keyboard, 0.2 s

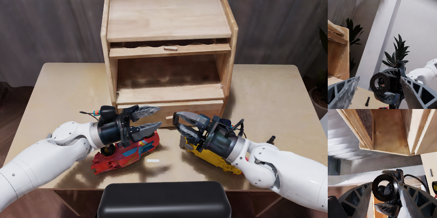R 47 600 388, -86 -15 49, -21 97 -9, 37. L -17 587 389, 95 -26 16, 8 -30 -95, 58. Camera 853, 1 81 58, 100 -1 0

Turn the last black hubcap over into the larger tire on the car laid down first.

R> a7 r3 s2 j2 x37 L> a1 f1
